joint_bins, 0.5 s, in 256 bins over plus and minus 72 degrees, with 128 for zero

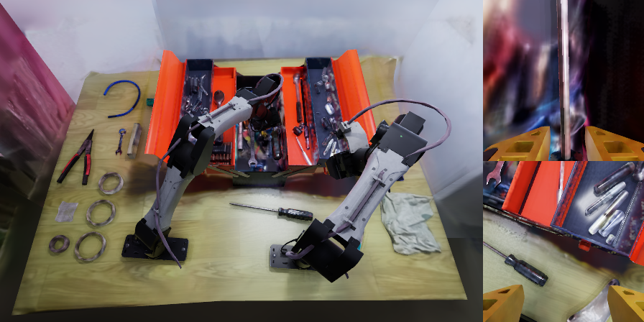R joints -36 69 82 -89 -24 -58, 206 -296 266, 42 22 -88, 43 -90 -2, 57. L joints -35 137 118 -42 9 -46, 461 -126 82, 32 -41 -85, 7 -89 46, 23. Camera -182 -37 913, 50 2 -87, 6 -100 2

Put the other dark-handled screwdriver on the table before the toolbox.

128 128 128 128 128 128 157 127 135 132 131 127 127 63
